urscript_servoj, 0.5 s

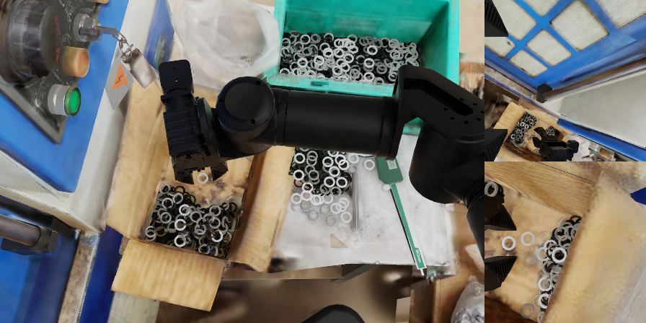R joints -65 -28 77 -79 -151 18 -81, 481 -84 28, 1 1 -100, -33 -94 -1, 34. L joints 135 39 -171 -117 -164 68 48, 271 234 549, 59 -10 -80, -14 -99 2, 108. Camera 210 -10 930, 27 -16 -95, -51 -86 0
servoj([-1.1336, -0.4932, 1.3413, -1.3752, -2.6308, 0.3194, -1.4067]) # right
rq_move(174) # right
servoj([2.3559, 0.6794, -2.9845, -2.0392, -2.8585, 1.1805, 0.8341]) # left
rq_move(0) # left

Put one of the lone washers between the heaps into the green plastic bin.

servoj([-1.1835, -0.4910, 1.4445, -1.3562, -2.6694, 0.2987, -1.3400]) # right
rq_move(175) # right
